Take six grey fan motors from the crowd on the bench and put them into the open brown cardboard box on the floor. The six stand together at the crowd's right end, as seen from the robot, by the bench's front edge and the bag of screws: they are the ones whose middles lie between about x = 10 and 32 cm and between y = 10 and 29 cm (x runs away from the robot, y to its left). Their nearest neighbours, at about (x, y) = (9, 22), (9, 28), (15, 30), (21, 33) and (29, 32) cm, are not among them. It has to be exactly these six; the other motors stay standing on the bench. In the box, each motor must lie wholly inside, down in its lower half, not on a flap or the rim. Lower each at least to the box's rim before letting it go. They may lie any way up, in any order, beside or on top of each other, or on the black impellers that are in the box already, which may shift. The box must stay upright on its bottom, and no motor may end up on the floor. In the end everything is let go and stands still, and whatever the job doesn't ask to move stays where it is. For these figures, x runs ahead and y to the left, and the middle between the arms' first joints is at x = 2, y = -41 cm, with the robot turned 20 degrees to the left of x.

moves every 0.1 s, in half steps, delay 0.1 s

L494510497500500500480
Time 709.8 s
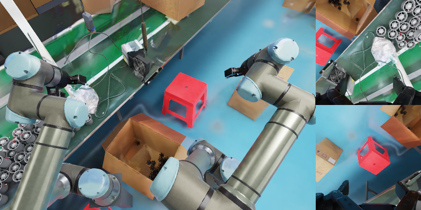C557 R587659394499588548400502493088 L404656380498586551401503490088

L485522496500500500480
L466552488500500500481
L451574484
L434604477496500501500
L426616476494500499500
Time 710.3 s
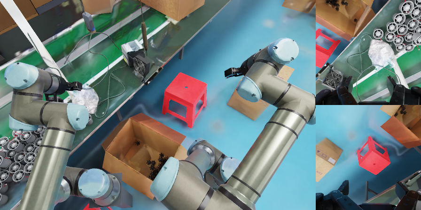C557 R587659394499588548400502493088 L398666377498586551401503490068

L418626473488500500500
L417628471482500498500
L419628471476502499500
L419630471471502498500
L422630472470502500500
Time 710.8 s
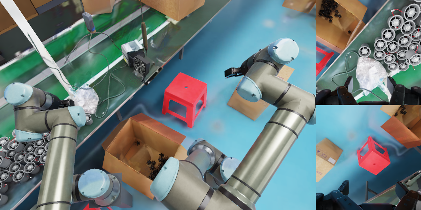C557 R587659394499588548400502493088 L380694371498592539400502490068

L426632474467500498500
L434632475467500498500
L438632476467500498500
L453620480470502500500
L464608485472502500500
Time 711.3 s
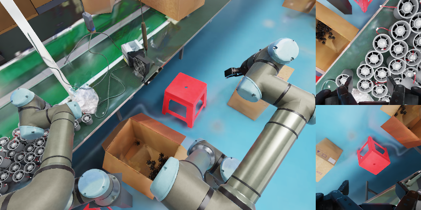C557 R587659394499588548400502493088 L364724366500599515400501491068

L481584491478502499500
L489572493482500500500
L496544499490500499500
L498532500
L500512500
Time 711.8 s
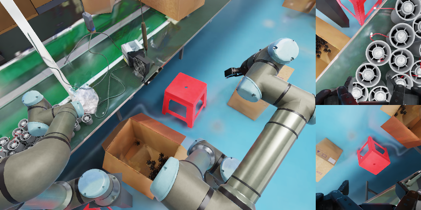C557 R587659394499588548400502493088 L360741364500600500400500491068

L500506500
hold
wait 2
L504510503
L511518507
L509532507
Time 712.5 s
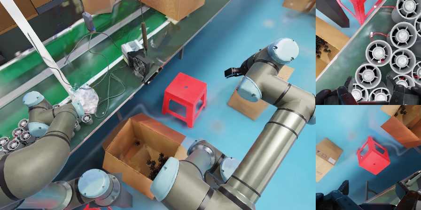C557 R587659394499588548400502493088 L361742364500600500400500491068

L504538503
L500544500
L502542500
L502534500
L502526500
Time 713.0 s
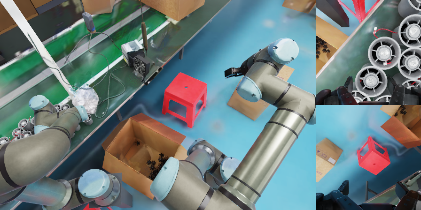C557 R587659394499588548400502493088 L361751365500600500400500491068

L500516500
L500510500
hold
L502500500
L502498500500500500468
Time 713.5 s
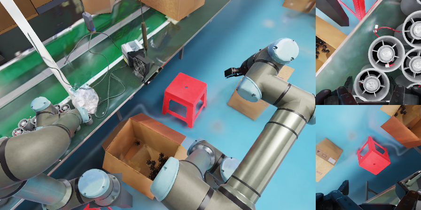C557 R587659394499588548400502493088 L361754365500600500400500491068

L500496500500500500468
L500496500500500500469
L500494500500500500484
L500482502500500500484
L500470502500500500484
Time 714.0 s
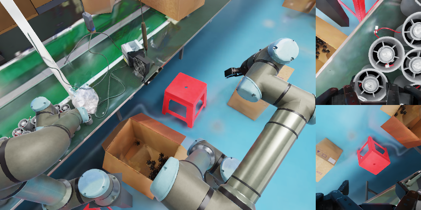C557 R587659394499588548400502493088 L362753365500600500400500491052

L500438502
L500414502
L498410502
L500426502
L500460502
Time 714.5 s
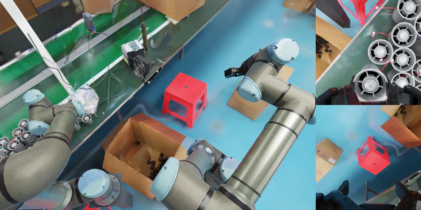C557 R587659394499588548400502493088 L362737365500600500400500491052

L500482502
hold
hold
L512500502
L527500502
L563500502
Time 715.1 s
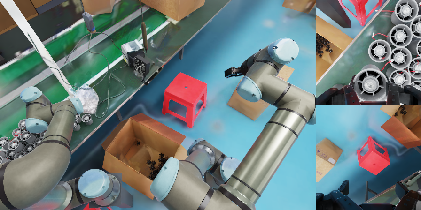C557 R587659394499588548400502493088 L364735365500600500400500491052

L589500502
L626500503
L642500503
L654508503
L652516504
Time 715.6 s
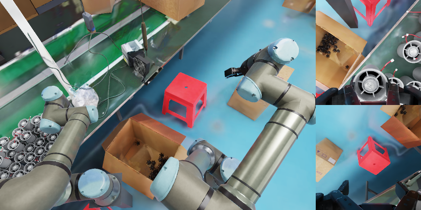C557 R587659394499588548400502493088 L391735366500600500400500491052

L646538503
L642554503
L628582503
L615598503
L595618501
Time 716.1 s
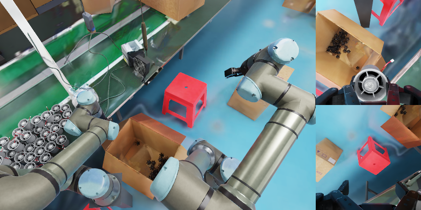C557 R587659394499588548400502493088 L422749367501600500400501491052

L583626501
L564638499
L554644499
L540650499
L532652500
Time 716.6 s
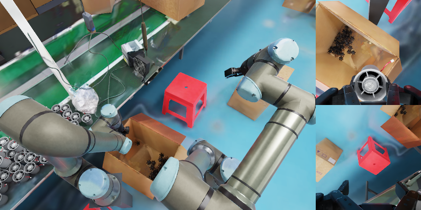C557 R587659394499588548400502493088 L437777368501600501400501491052

L522654499
L516654498
L510654499
L504654499
L500656500
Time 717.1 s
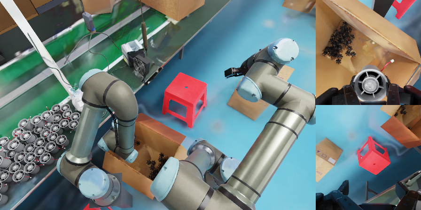C557 R587659394499588548400502493088 L442815368501600500400501491052

L500656498
L500650498
L498644498
L498620500
L498600498
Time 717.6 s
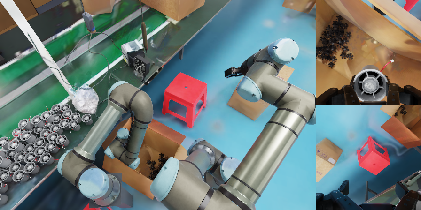C557 R587659394499588548400502493088 L442846368501600500400501491052

L498564500
L498544500
L498518500
L498508500
hold
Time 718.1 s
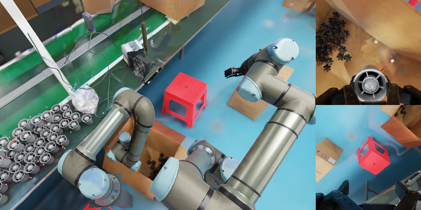C557 R587659394499588548400502493088 L442858368500600500400500491052

hold
hold
L498500500500500502517
L500498500500500502517
L500486500500500500517
L502472500500500500508
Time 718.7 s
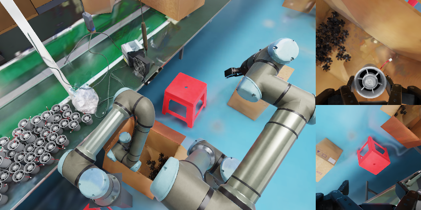C557 R587659394499588548400502493088 L441858368500600500400500491064

L500438500
L500412500
L500374500
L500358500
L500346500500494500500
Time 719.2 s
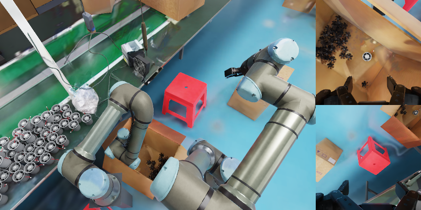C557 R587659394499588548400502493088 L441839368500600500400500491068

L500348500500492500500
L498348500500486500500
L496348501500486500500
L492348501500480498500
L488348502500480498500
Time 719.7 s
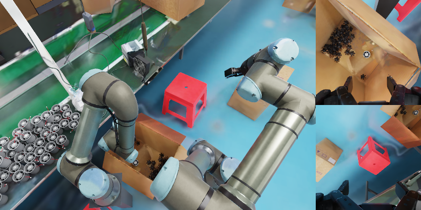C557 R587659394499588548400502493088 L441805368499600500401499483068

L482348502500476500500
L478348503502476500500
L468350504502474500500
L463352507502474500500
L449358509500474500500
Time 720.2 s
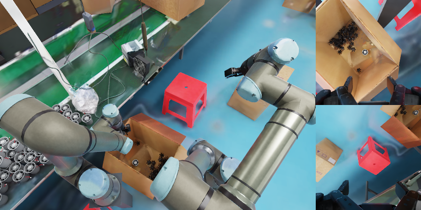C557 R587659394499588548400502493088 L435767368500600500407500463068

L439364508500474500500
L415378511500476500500
L403388511500476500500
L377418515500478500500
L367440516500478500500
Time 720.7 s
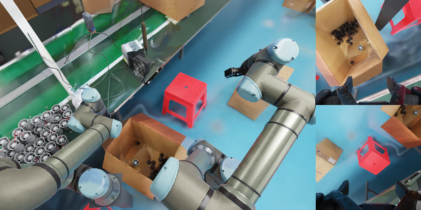C557 R587659394499588548400502493088 L418742370500600500415500447068

L353474518500482500500
L351488518500482500500
L353504516500488500500
L359506517500490500500
L387518513
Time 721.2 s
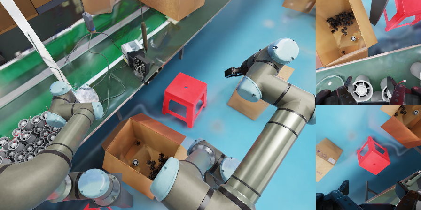C557 R587659394499588548400502493088 L385736374499600500423499436068

L409528512
L444528506
L462522505
L486510502
L494504503
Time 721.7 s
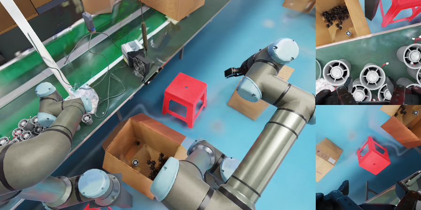C557 R587659394499588548400502493088 L369741376499600500424499435068

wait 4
L497510496
L493518491
L493534491
L497540494
L500546498
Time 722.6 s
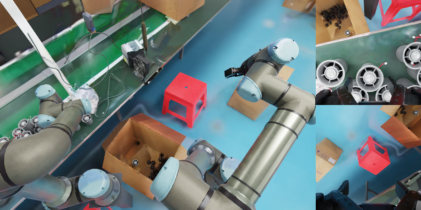C557 R587659394499588548400502493088 L367745375499600500424499435068

L502544498
L500534498
L502526498
L500516500
L502512498
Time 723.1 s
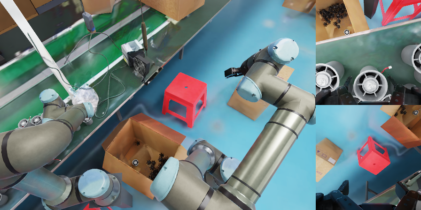C557 R587659394499588548400502493088 L367753375499600500424499435068

L502504498
hold
L500498500500498498467
L500498500500498498467
L500496500500498500469
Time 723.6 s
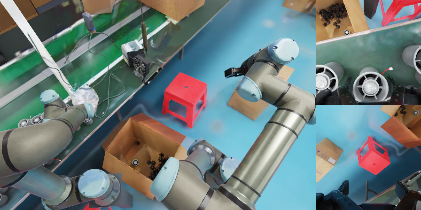C557 R587659394499588548400502493088 L367754375500600500424500435059

L502496500500500500484
L502484500500500500484
L500472498500500500484
L500438500
L500412500
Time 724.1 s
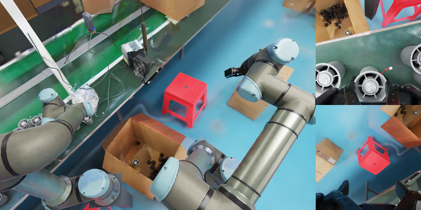C557 R587659394499588548400502493088 L368749375500600499425500434051

L500410502
L500428500
L500462500
L500482500
hold
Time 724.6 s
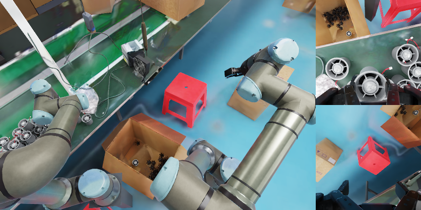C557 R587659394499588548400502493088 L368735375500600500425500434051

hold
L512500502
L527500502
L563500502
L591500502
L628502503
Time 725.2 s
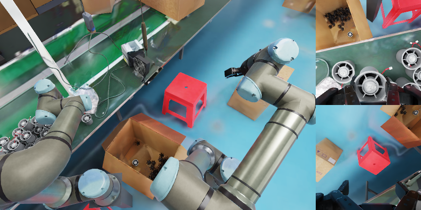C557 R587659394499588548400502493088 L375734376500600500425500434051

L644502505
L656508505
L656514505
L652536504
L646550505
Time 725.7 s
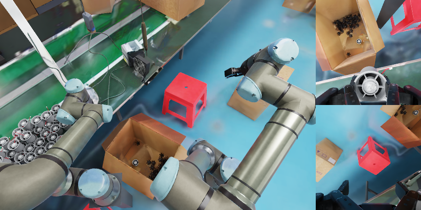C557 R587659394499588548400502493088 L408736377500600500425500434051

L632578504
L624594504
L603618502
L591626500
L569640501
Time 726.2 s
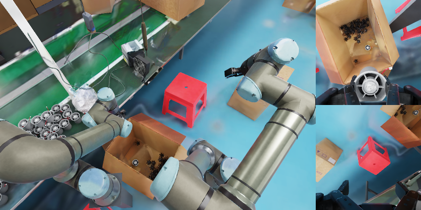C557 R587659394499588548400502493088 L436756378500600500425500434051

L561644500
L542652498
L536654497
L522656497
L520656497
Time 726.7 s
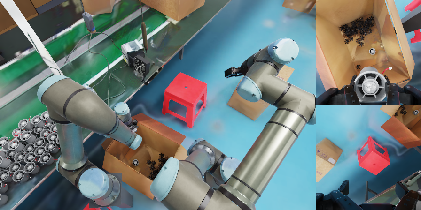C557 R587659394499588548400502493088 L448789379500600500425500434051

L512658498
L508658499
L500658498
L500656498
L497654496
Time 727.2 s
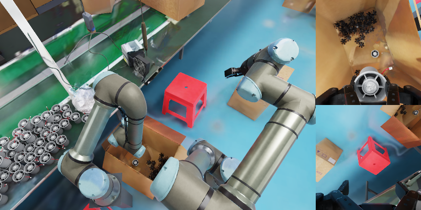C557 R587659394499588548400502493088 L450829379500600500425500434051

L500648498
L498624498
L500602498
L498566498
L498546498
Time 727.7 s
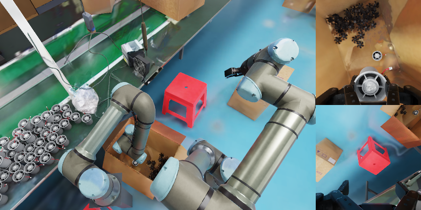C557 R587659394499588548400502493088 L450855379500600500425500434051

L500518498
L500508498
hold
hold
hold
L498500498500500500521
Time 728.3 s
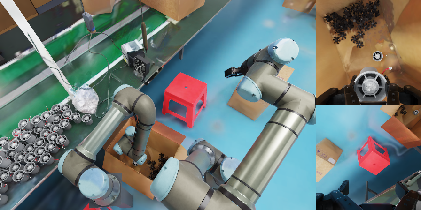C557 R587659394499588548400502493088 L450858379500600500425500434051

L498500498500500500521
L498486500500500500521
L500472500500500500511
L500434500
L500406500
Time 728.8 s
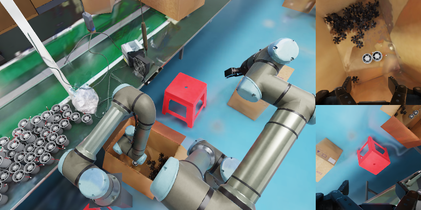C557 R587659394499588548400502493088 L450854378500600500425500434072

L500368502500504500500
L500350502500506500500
L500338502500518500500
L500338502500526500500
L498338502500540500500
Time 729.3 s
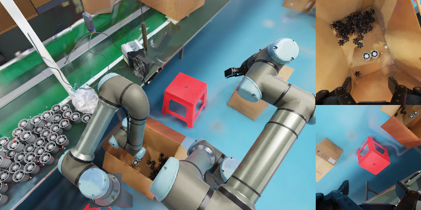C557 R587659394499588548400502493088 L450820378500600499419499442072

L494338503502546500500
L486340504502556500500
L482340504500562500500
L475342505500570500500
L468342504500574498500
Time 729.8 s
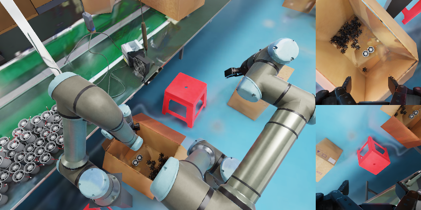C557 R587659394499588548400502493088 L447784379499600500401499483072

L455346508500578498500
L447348509500580498500
L427358512500580500500
L415364513502580500500
L389388515500578500500
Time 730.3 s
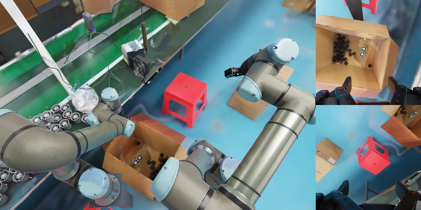C557 R587659394499588548400502493088 L435753380500600500408500539072

L375404517500576498500
L355438520500570500500
L349456520502566498500
L343484521500558500500
L341492521500552500500
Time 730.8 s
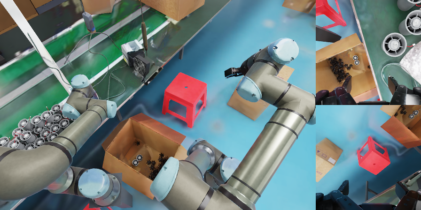C557 R587659394499588548400502493088 L401736385500600500448500585072

L347504521500540500500
L349504518500530500500
L379516516500516500500
L401526513500508500500
L441528508
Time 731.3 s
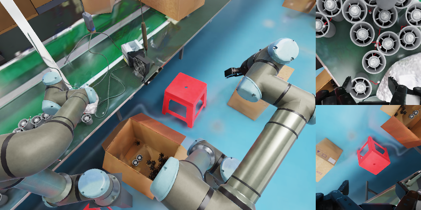C557 R587659394499588548400502493088 L371739389500600500467500594072

L460522505
L484510502
L492504501
hold
hold
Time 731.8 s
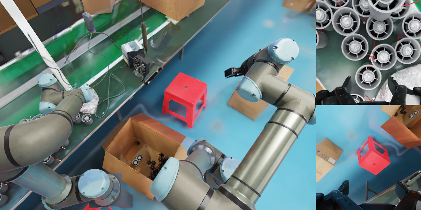C557 R587659394499588548400502493088 L366742389500600500468500595072

hold
L502508500
L504516497
L504532497
L502540498
L502546498
L502544498
L502536498
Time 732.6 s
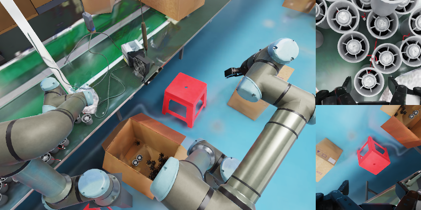C557 R587659394499588548400502493088 L366749389500600500467500595072

L502528500
L502516500
L502512500
L502504500
L502502498
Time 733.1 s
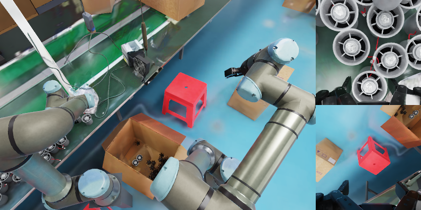C557 R587659394499588548400502493088 L366753389500600500467500595072

L502498498500500500463
L500498500500500500463
L500496500500500500465
L500496500500502500481
L502484500500502500483
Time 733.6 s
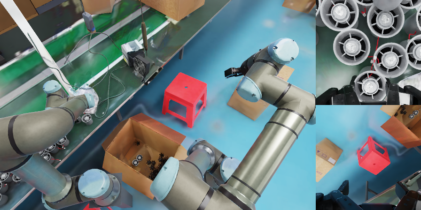C557 R587659394499588548400502493088 L367753389500600500467500595052

L500472500500500500483
L500438500500500500483
L500414500
L500410502
L500428502
